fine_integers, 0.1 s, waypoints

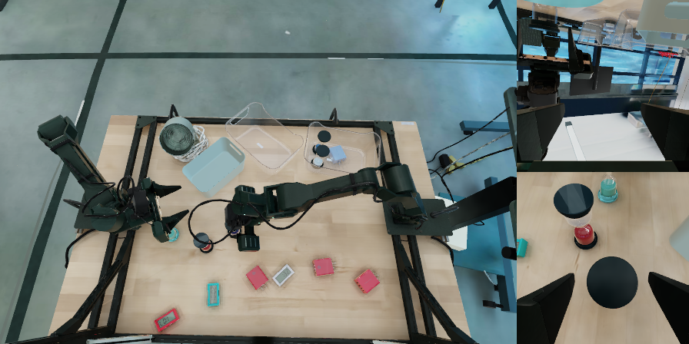R -58 94 101, -6 61 -79, 99 10 0, 72. L -10 241 175, 40 -91 -5, 90 41 -14, 80. Camera -264 23 935, 41 0 -91, 2 -100 1
-5810,9415,10094,-17317,-19182,-5969,7209,-1043,24119,17469,8345,15033,-9831,7980

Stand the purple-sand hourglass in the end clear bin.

-5866,9825,9737,-17250,-19211,-6013,7360,-1043,24120,17457,8356,15026,-9819,7980
